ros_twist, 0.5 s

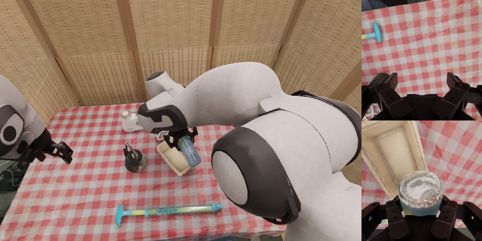R 498 -48 133, -20 -32 -92, 42 -88 21, 50. L 360 383 252, 0 0 -100, 10 100 0, 85. Camera 39 -28 834, 65 0 -76, 1 -100 0

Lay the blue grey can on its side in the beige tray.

right_twist: {linear: {x: 0.020, y: 0.044, z: 0.000}, angular: {x: 0.07, y: 0.23, z: 0.19}}
right_gripper: {position: 0.009}
left_twist: {linear: {x: 0.000, y: 0.000, z: 0.000}, angular: {x: 0.00, y: 0.00, z: 0.00}}
left_gripper: {position: 0.085}
